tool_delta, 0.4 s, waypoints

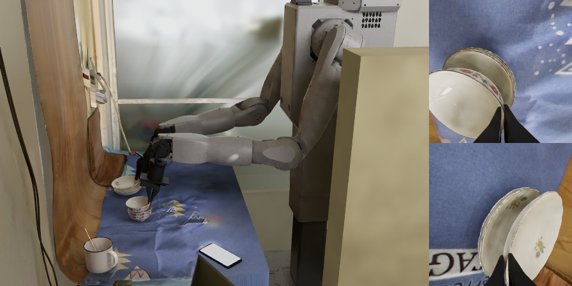R -320 840 1880, -51 80 -33, -68 -60 -41, 4. L -235 816 1620, -23 97 -8, 97 23 9, 3. Base. Camera 892, 0 34 94, 100 0 0

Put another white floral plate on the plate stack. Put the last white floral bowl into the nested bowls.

R501496507500500500496 L503502511498497501497 B500500500
